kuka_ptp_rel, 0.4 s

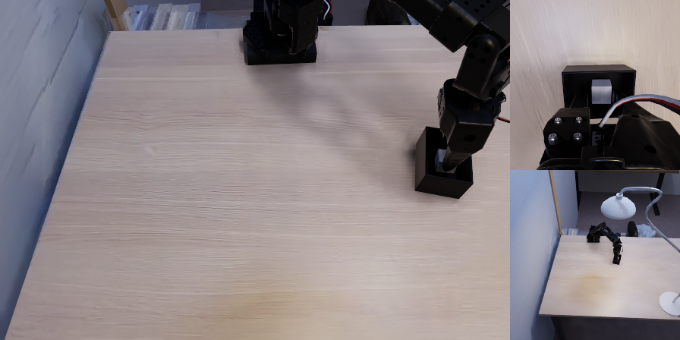R joints -39 36 -27 71 129, 209 176 35, 12 10 -99, 96 -27 9, 18. Camera 448 -44 408, -52 0 -86, 3 100 -2

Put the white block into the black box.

PTP_REL {A1 -0.12, A2 1.34, A3 1.78, A4 -3.05, A5 -0.10}
GRIP(0.0)
